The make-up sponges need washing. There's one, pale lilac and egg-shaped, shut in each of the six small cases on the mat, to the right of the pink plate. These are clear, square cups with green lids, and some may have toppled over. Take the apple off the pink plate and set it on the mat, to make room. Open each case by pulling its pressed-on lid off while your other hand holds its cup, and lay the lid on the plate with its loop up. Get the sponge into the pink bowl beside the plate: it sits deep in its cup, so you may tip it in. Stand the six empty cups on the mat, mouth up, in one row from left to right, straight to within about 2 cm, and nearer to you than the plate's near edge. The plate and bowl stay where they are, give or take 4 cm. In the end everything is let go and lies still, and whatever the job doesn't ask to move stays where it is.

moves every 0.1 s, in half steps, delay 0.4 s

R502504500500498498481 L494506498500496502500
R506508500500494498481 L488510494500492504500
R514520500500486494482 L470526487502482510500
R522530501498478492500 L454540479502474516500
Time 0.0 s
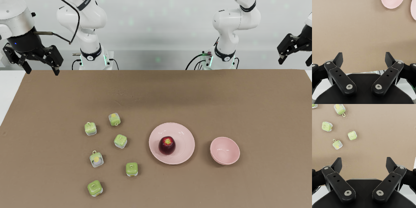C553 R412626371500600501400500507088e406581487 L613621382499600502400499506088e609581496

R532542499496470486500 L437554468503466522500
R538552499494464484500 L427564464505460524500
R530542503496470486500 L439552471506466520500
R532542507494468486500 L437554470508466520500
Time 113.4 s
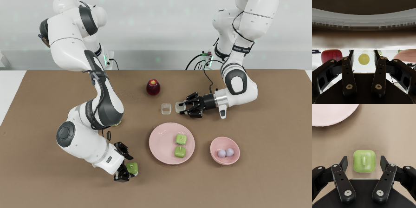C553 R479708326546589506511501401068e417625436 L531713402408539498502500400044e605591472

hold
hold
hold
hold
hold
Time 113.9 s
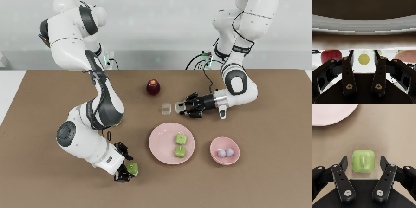C553 R480708326546589505511500401068e417625436 L531714402408539498502500400044e606591471

R502500500500500498460 L500498502500500500540
R502500502500500498460 L500498502500500500540
R500500502500500498460 L500498502500500500540
R500500502500500498471 L500498502500500500533
R500500502500500498475 L500498502500500500520
R500500502500500498475 L500498502500500500507
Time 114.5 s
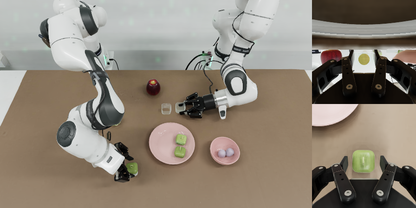C553 R480708326546589505511500401058e417625436 L531714402408539498502500400050e606591471

R500500502500500500475
hold
hold
hold
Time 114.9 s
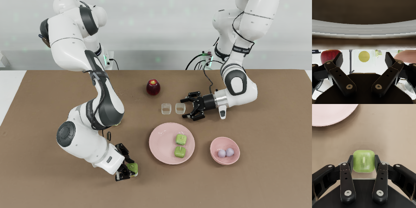C553 R480708325546588505511500401045e417624436 L531714402408539498502500400088e606591471

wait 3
R500488504 L500494502
R500476504 L500490502
R502448508 L502482502
R506418514502502500490 L502474502
R506420518 L504472502
R513412536504506500490 L506464500
R517412550506508502490 L508456502
R519418560506510502490 L508454504
R524430583508512502490 L510450502
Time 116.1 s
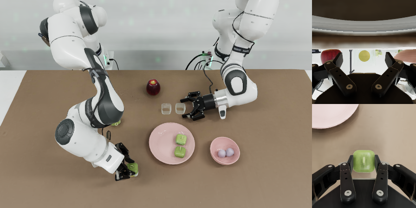C553 R480704324547588504511498401045e417623436 L530713402408539498502500400088e606591471

R526442599508514504490 L510448504504502498500
R525454607506514504490 L512448506504504496500
R525468617504516504490 L512450504504508496500
R523478623504518504490 L510452500504510494500
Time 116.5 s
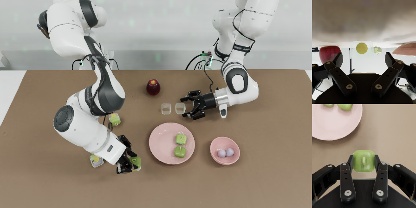C553 R484692327548588502509497400045e417617440 L530709400408538497502499400088e605590473

R521486627504518504490 L508452496504510494500
R509490604504514504490 L508464496504508494500
R508490602504514504490 L506468492504510496500
R512488602504516504490 L504470490504512496500
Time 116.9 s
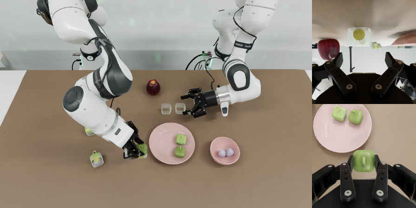C553 R490686337548588501505498400045e418606448 L530703400407538498501498400088e605588477

R517488610502518504490 L504466486504514494500
R514488594502516504490 L506474486504510494500
R516486600502514504490 L500478482504512494500
R514484602502516502490 L496484482506514496500
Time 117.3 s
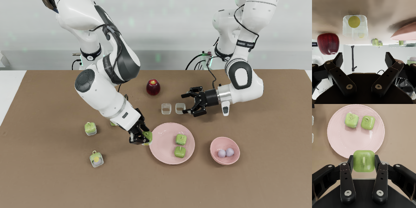C553 R494685351548588499499499400045e418596459 L529698398407538502497498400088e605587478

R517484608502516502490 L493486478506516496500
R512486592502514502490 L494494480506514496500
R514486596500514504490 L491500478506512496500
R516484598500516502490 L486504480506514496500
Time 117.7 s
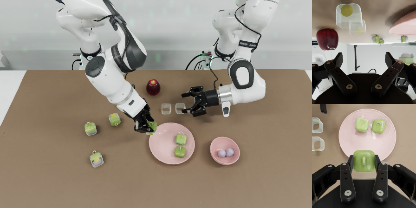C553 R499684361547588497494500400045e419591466 L528694396408538506493497400088e605587478

R521484607500518502490 L483502478506514496500
R514486588500514502490 L484504482506512496500
R526488583500514502490 L482504482506512496500
R534490571500512502490 L482506486506512496500
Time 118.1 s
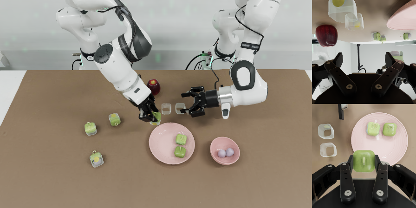C553 R503683372547588495489500401045e419587474 L527690393408538510488497401088e605588476

R540492563502512502490 L482506488506512494500
R545496547502510502490 L484506490506510494500
R539496533500508502490 L488506492506508494500
R532498519498506504490 L490508494506506494500
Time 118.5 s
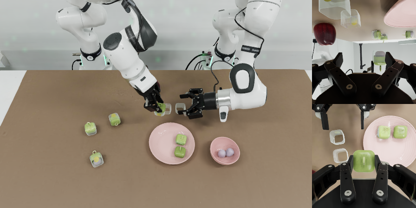C553 R508683383547588492483500401045e419584482 L524689391408538514483497401088e605590473

R526500511498504504490 L494508496506506494500
R522504507500504504490 L496510498506506494500
R518504504 L498510498506504494500
R520506500 L498510498506504494500
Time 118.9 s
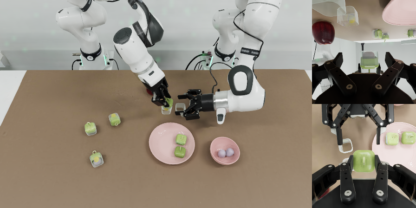C553 R516682388548587491480501402045e421583484 L521689390409538517481497402088e605591471

R522504497 L496510498506504494500
R526504495 L496510498506504494500
R530502493 L494510498504504494500
R526502493 L496510498504504494500
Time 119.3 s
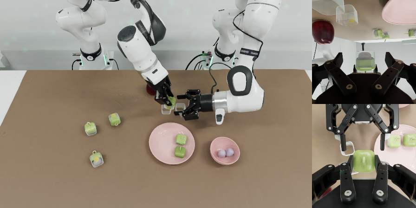C553 R518682390547588490479501402045e421583484 L520689390409537518480497402088e605591470

R520502492 L498510496504504494500
R514500494 L500510496504502494500
R512500496 L502510496504502494500
R510498496 L502512496504502494500
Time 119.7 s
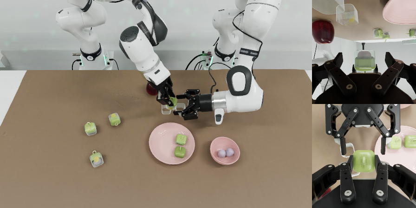C553 R521683390547588490479501402045e422584483 L520688390409537518479498402088e604592470

R510498498 L502512496504502494500
R510498498 L502512496504502494500
R510498498 L502512496504502494500
R510498498 L502512496504502494500
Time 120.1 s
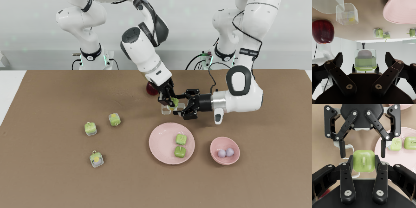C553 R521683389547588490479501402045e423584482 L519688390409537518479498402088e604592470

R510498498 L502510494504502494500
R508500498 L500508494
R506500498 L498504494
L498504498
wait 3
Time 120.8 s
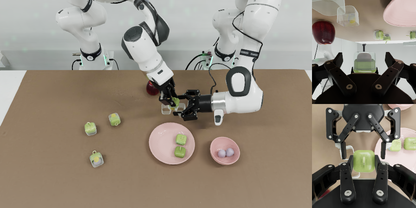C553 R522683389546588490478500402045e423585481 L520689390410539520479500402088e604592470

L500502500500500498460
L500500498500500498460
L500500498500500500460
L500500498500500500460
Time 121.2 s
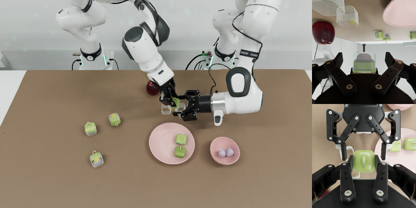C553 R523683389546588490478500402045e423585481 L520690390410539520479500402088e604592469

L500502500500500500468
L500502500500500500473
L500500500500500500476
L500500500500500500476
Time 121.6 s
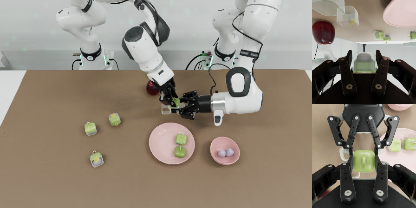C553 R523683389546588490478500402045e423585481 L520690389410539520478500402050e604592469

L500500500500500500476
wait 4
R498494500 L500502500
R498486500 L500504500
R498468500 L500510500
R498450500 L500516500
R498442490 L514520498
R494438482 L526520497
R489464462498504500490 L552512485
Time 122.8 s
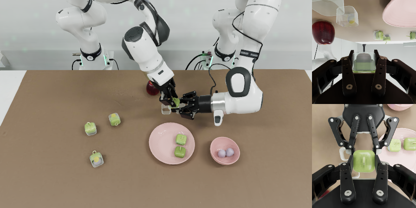C553 R523682389546588490478501402045e423585481 L519690389410539520478500402045e604593469

R483496448 L579502474
R485514454 L575492474
R489538444502504502490 L577486464498500504490
R496552436 L571486458
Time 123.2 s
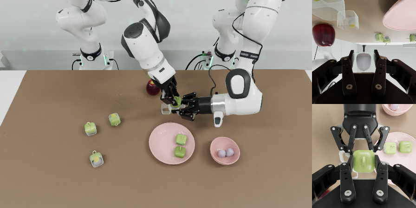C553 R523676386547588490478500402045e423585480 L521692389410540520479501402045e605593468

R498562426 L571486450498498504490
R501550438500502500490 L555488459
R504550436 L553490451
R504550434498502500490 L553490443500498504490
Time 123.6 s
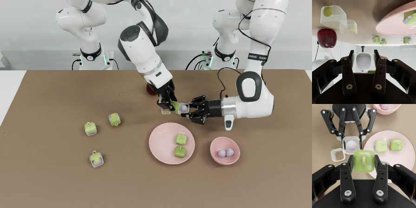C553 R520677378546588488475500403045e423586477 L531692385411540519480501402045e608594467

R502552428 L558490429502496502490
R503542442 L547490441
R505544448496502498490 L549490439502496504490
R507546454 L552490435
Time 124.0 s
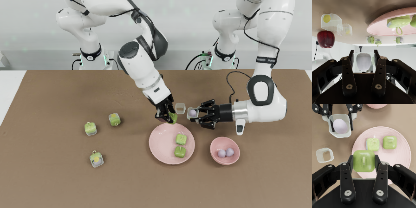C553 R519685369545589489473501404045e425591468 L540691378410541517482500402045e610596464

R505550456 L558488427500496504490
R503540466 L549490441
R505542474 L551490439500498504490
R504544482 L552490435502498504490
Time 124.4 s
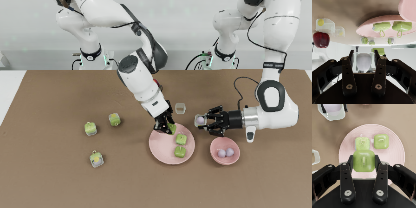C553 R518692361545589488471502404045e426596461 L547691368410541514485500401044e613599460

R504546488496496502490 L554488431502496504490
R504540492496496502490 L547488439
R504536494496496502490 L543488445
R506530496494494500490 L539488453500500504490
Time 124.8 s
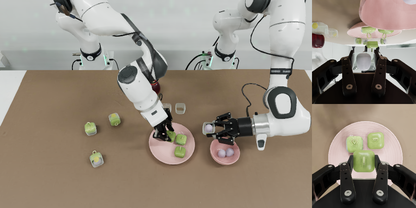C553 R518699356545588487469502405045e427600457 L554691359409541511488500401044e615604455

R506528496494494500490 L535488459
R506524498494494500490 L531488465500500502490
R506522500496494500490 L527488473
R508518500496494500490 L523486477
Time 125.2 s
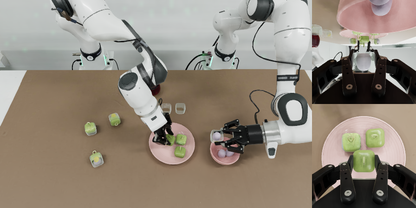C553 R517704355545589488469502405045e428603454 L561691350409540509490500400044e618609451

R508514500496494500490 L520486480500500504490
R508512500494494500490 L520486482
R508512500494496500490 L520486484
R508514500494496500490 L520486484
